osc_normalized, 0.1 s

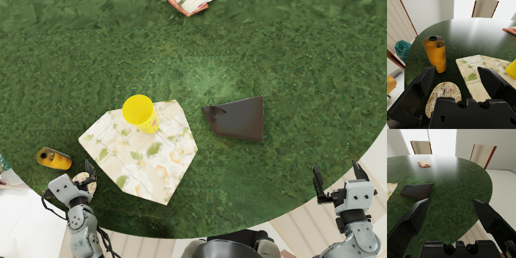R 308 -204 160, 93 27 -26, 27 -96 -2, 82. L 192 466 96, 75 57 -33, 61 -79 1, 81. Camera 145 24 866, 27 16 -95, 19 -97 -11

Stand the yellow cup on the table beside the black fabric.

[0.000, 0.000, 0.000, 0.000, 0.000, 0.000, -1.00, 0.019, -0.030, 0.000, 0.003, -0.008, -0.055, -1.00]
